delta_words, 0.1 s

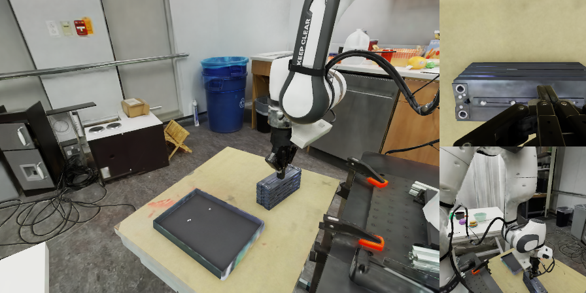R 172 416 584, 2 100 -2, -76 0 -65, 4. Camera 398, -2 47 88, 100 4 0

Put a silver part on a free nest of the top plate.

R left 5 up 3 away 4 tipaway 1 cw 1 tipleft 1 close 4
